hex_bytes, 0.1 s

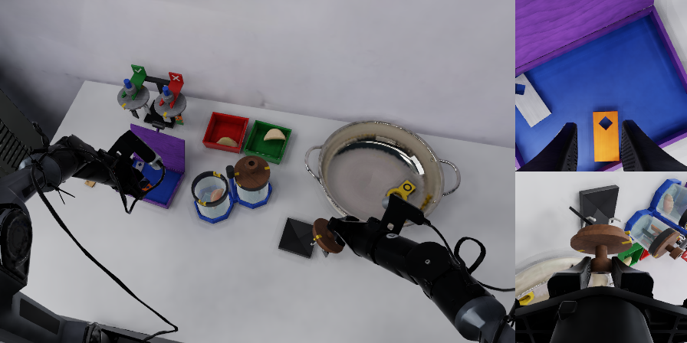R 158 682 249, -38 74 56, -81 -56 19, 26. L -265 743 385, 25 92 29, 72 2 -69, 24. Camera 796, 0 88 48, 100 0 0

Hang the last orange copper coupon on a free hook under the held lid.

800800800800800800FFF800800800800800800C2C
